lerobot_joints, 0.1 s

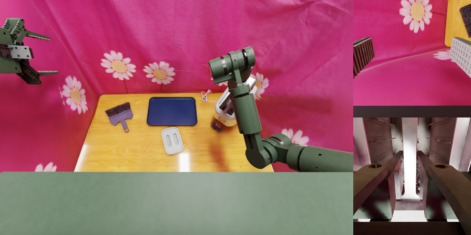R joints -56 112 73 -87 145 -111 52, 532 -298 190, 33 -30 -89, 68 73 0, 12. L joints 88 -102 -71 -130 -83 -23 -2, 459 397 471, 78 -2 -62, -62 2 -78, 85. Camera 63 7 745, 53 0 -85, 0 -100 0
{"right_j1.pos": -56.4, "right_j2.pos": 111.6, "right_j3.pos": 73.0, "right_j4.pos": -87.2, "right_j5.pos": 145.3, "right_j6.pos": -111.0, "right_j7.pos": 51.6, "right_grip.pos": 14, "left_j1.pos": 88.4, "left_j2.pos": -101.5, "left_j3.pos": -70.8, "left_j4.pos": -130.0, "left_j5.pos": -82.8, "left_j6.pos": -23.2, "left_j7.pos": -2.2, "left_grip.pos": 100}

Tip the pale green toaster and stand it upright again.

{"right_j1.pos": -53.6, "right_j2.pos": 111.0, "right_j3.pos": 77.3, "right_j4.pos": -84.4, "right_j5.pos": 148.4, "right_j6.pos": -111.5, "right_j7.pos": 49.8, "right_grip.pos": 0, "left_j1.pos": 88.4, "left_j2.pos": -101.5, "left_j3.pos": -70.8, "left_j4.pos": -130.0, "left_j5.pos": -82.8, "left_j6.pos": -23.2, "left_j7.pos": -2.2, "left_grip.pos": 100}
